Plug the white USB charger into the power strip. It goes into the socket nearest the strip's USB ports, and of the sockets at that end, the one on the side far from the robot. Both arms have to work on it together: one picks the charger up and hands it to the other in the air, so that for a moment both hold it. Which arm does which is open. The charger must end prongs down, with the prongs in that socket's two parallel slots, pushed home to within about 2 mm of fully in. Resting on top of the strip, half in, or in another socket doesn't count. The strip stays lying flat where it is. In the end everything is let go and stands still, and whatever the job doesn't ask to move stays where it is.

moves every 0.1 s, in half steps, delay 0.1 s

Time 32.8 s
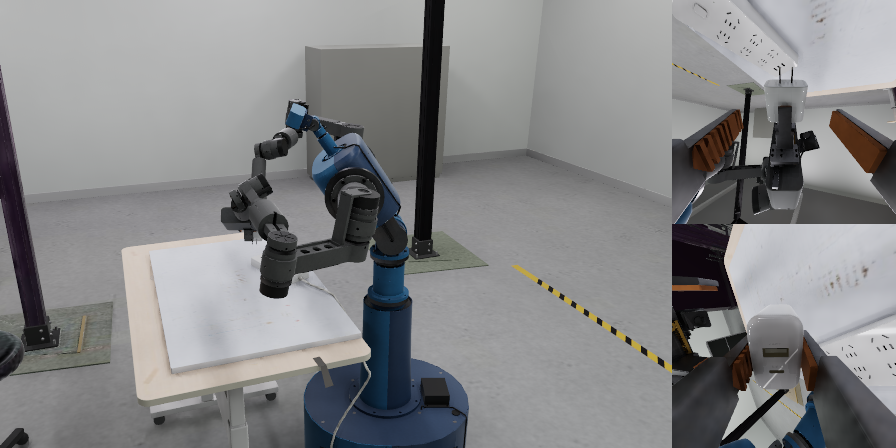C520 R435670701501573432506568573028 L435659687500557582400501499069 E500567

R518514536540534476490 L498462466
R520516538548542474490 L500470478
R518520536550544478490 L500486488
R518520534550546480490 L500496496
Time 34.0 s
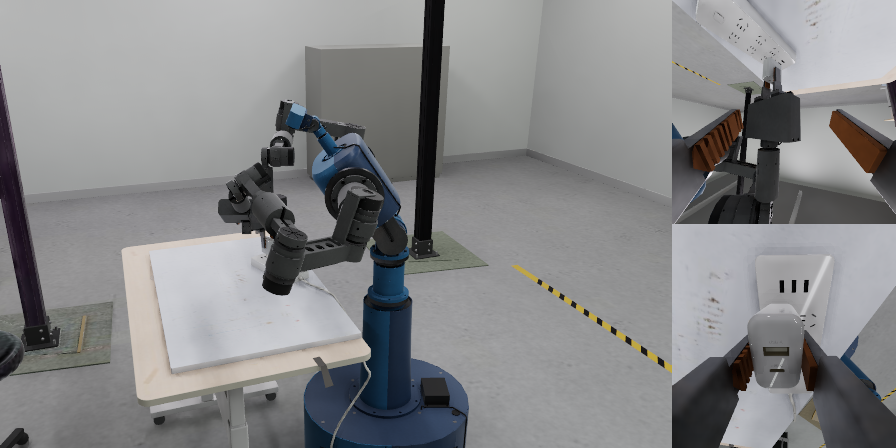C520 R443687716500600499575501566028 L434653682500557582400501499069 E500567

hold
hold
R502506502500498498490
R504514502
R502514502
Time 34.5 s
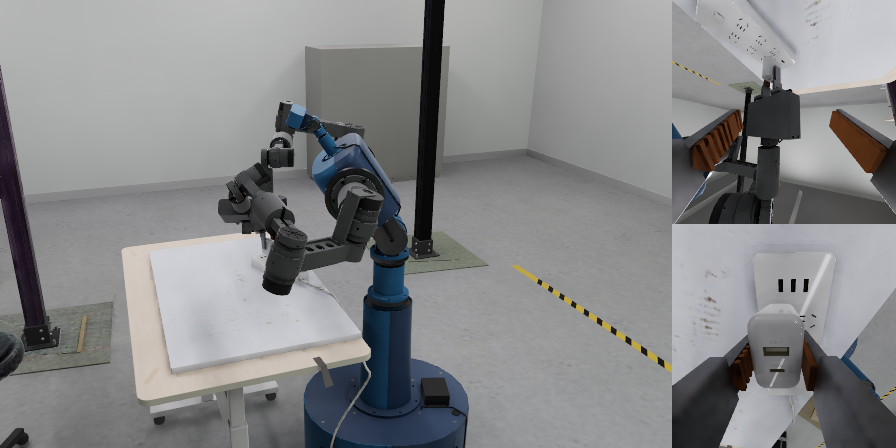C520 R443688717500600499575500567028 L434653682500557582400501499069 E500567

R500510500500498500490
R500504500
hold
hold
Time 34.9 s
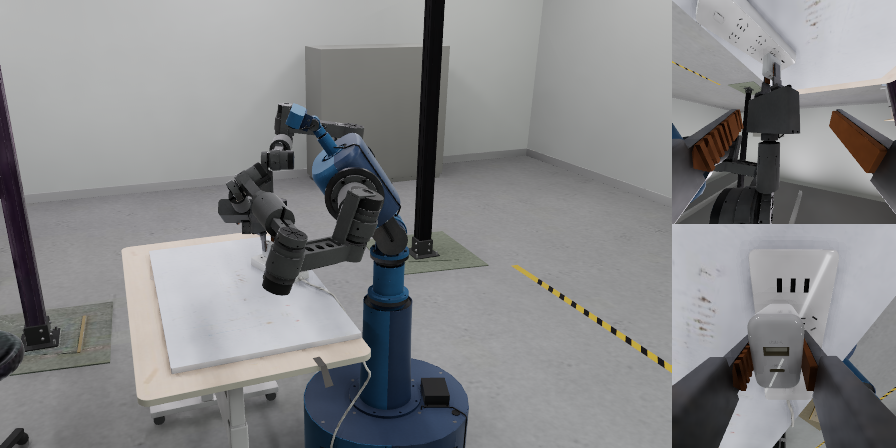C520 R443690717500600499574500567028 L434653682500557582400501499069 E500567

hold
R500502500
hold
R500502500
R500504500
R500504500
R500504500
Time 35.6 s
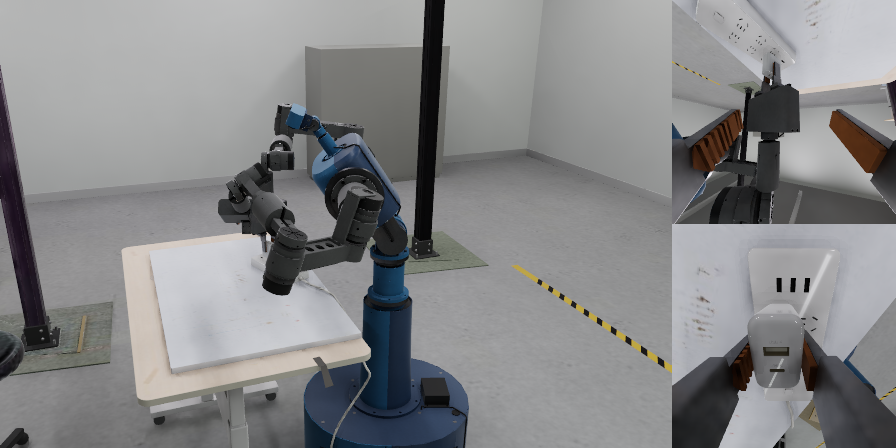C520 R443690717500600499574500567028 L434653682500557582400501499069 E500567

R500504500
R500506500
R500506498
R500504498
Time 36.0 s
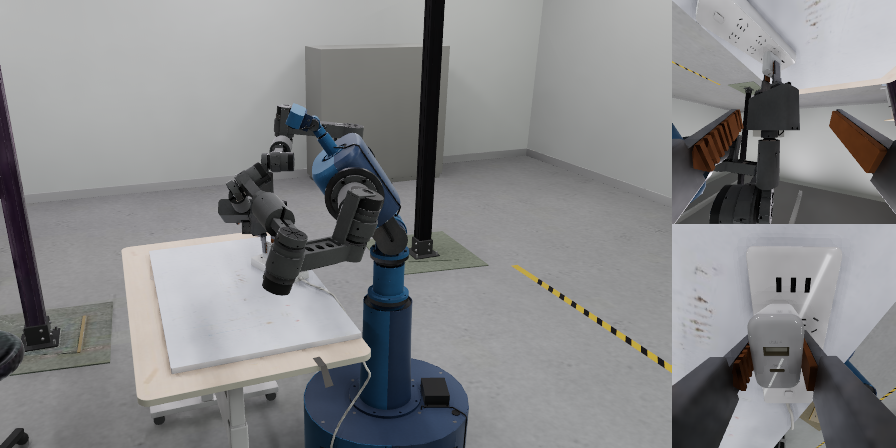C520 R443691717500600499574500567028 L434653682500557582400501499069 E500567

hold
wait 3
R500504500
R500508500
R500508500
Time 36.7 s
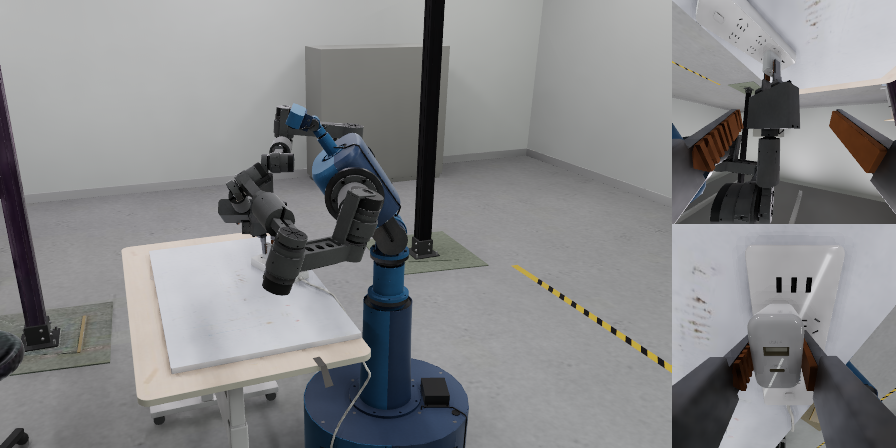C520 R443692717500600499574500567028 L434653682500557582400501499069 E500567

R500508500
R500508500
R500508500
R500508500
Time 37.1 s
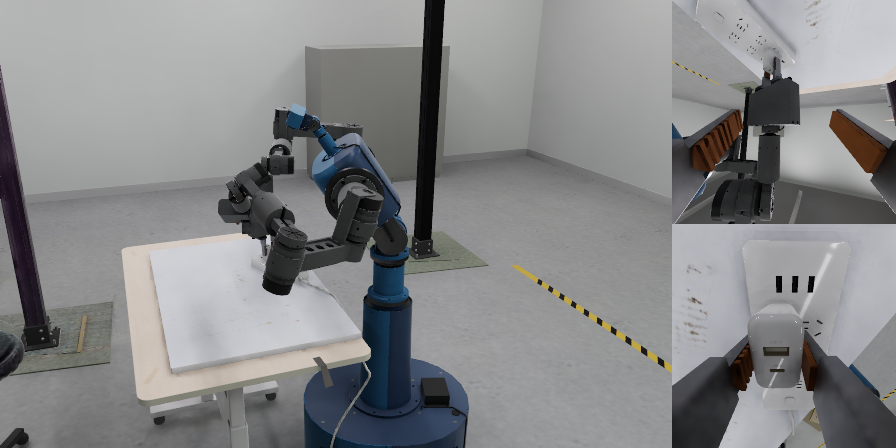C520 R443694717500600499574500567028 L434653682500557582400501499069 E500567

R500506500
hold
hold
hold
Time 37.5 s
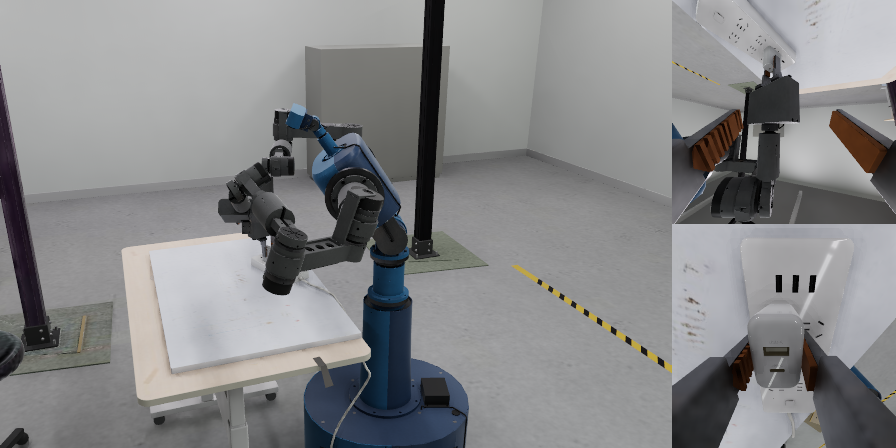C520 R443695717500600499574500567028 L434653682500557582400501499069 E500567

hold
R500500500500500500525
R500500500500500500525
R500502500500500500515
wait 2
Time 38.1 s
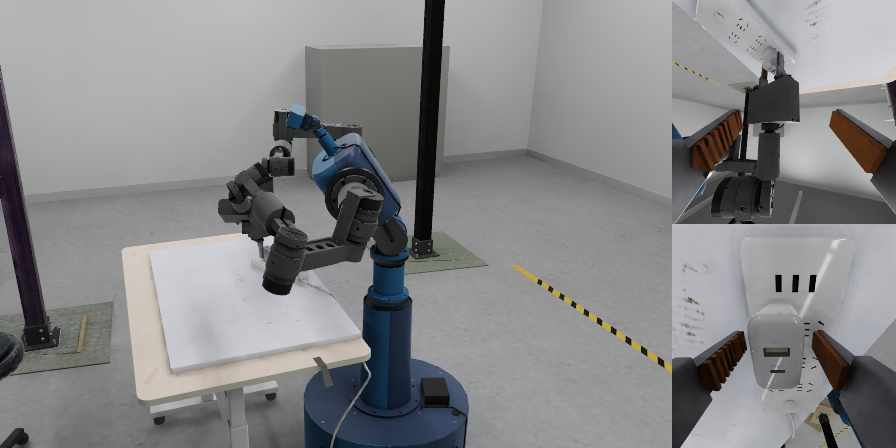C520 R443695717500600499574500567052 L434653682500557582400501499069 E500567

hold
R500474500
R500448500
R500432498
R500426498
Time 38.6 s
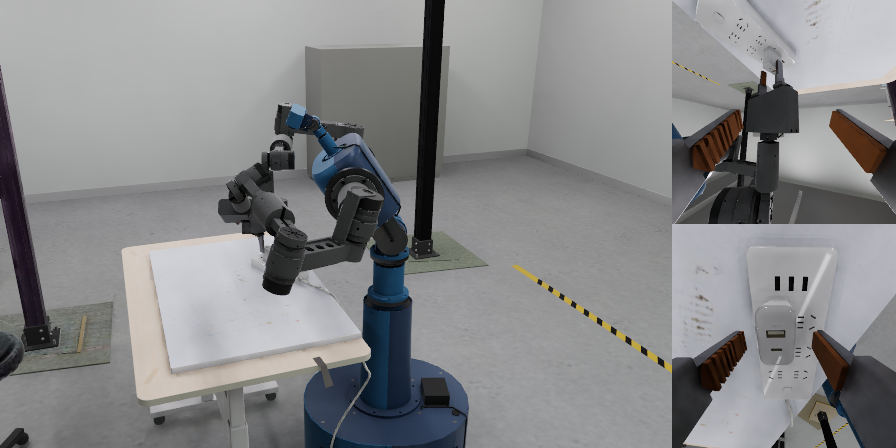C520 R444686717501600499574500567052 L434653682500557582400501499069 E500567

R498442500
R498456500
R500476500
R500494500
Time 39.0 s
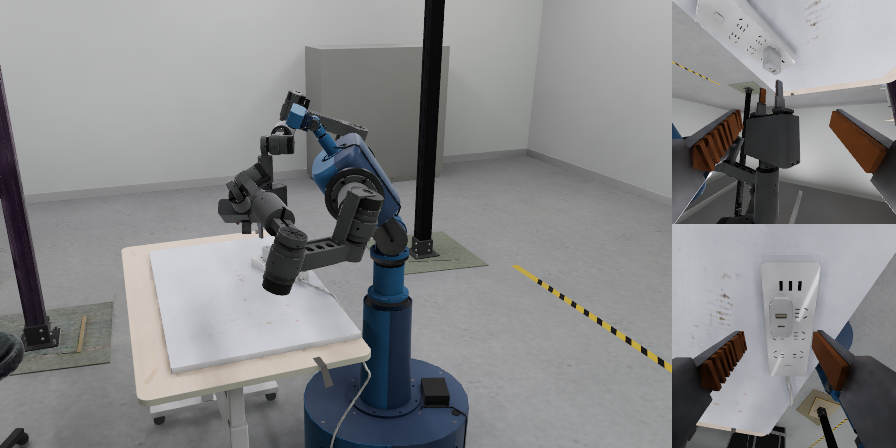C520 R443676716500600499574501567052 L434653682500557582400501499069 E500567

hold
hold
hold
hold
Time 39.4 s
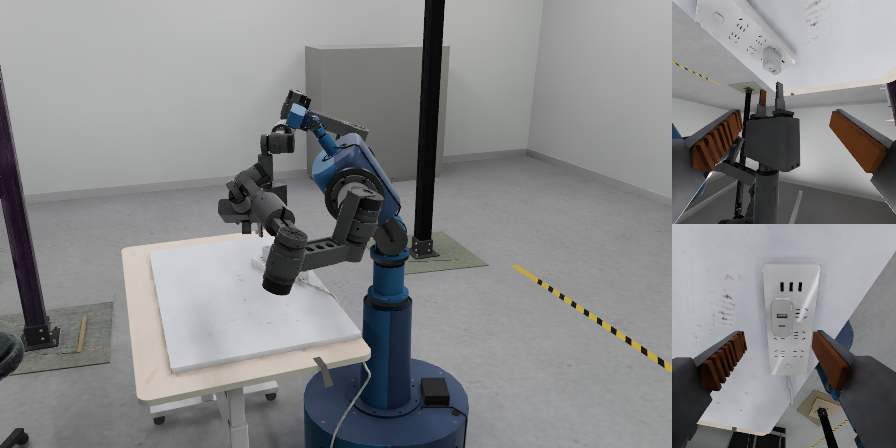C520 R443676716500600499574501567052 L434653682500557582400501499069 E500567

hold
hold
hold
hold
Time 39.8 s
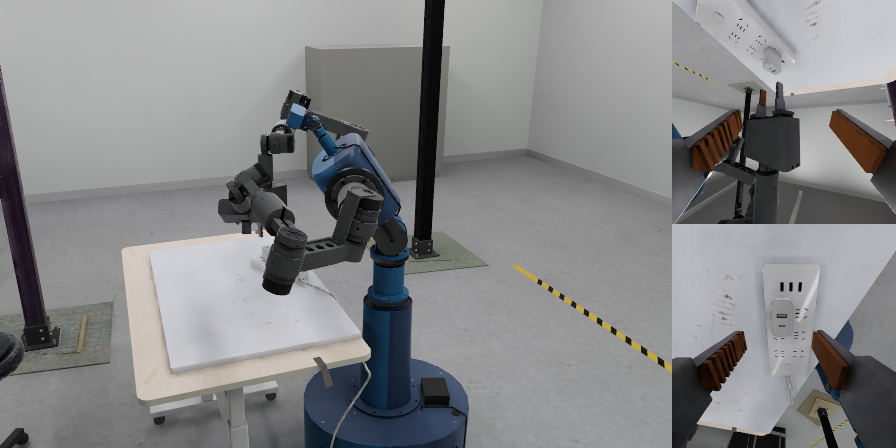C520 R443676716500600499574501567052 L434653682500557582400501499069 E500567

hold
hold
hold
hold
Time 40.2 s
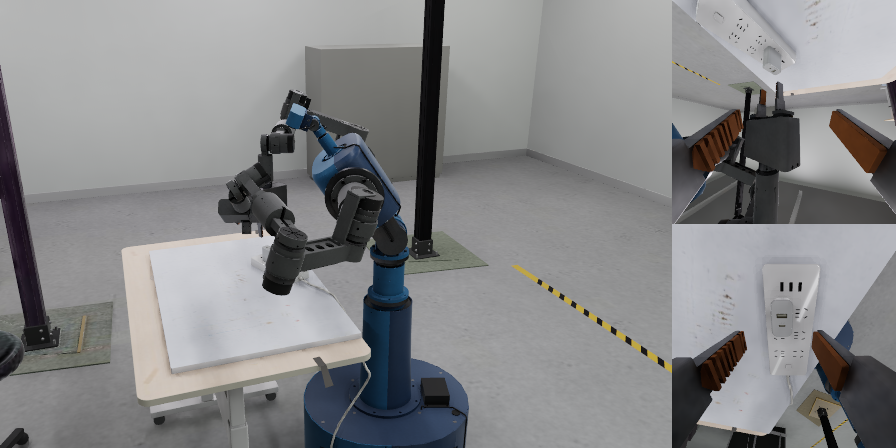C520 R443676716500600499574501567052 L434653682500557582400501499069 E500567

done
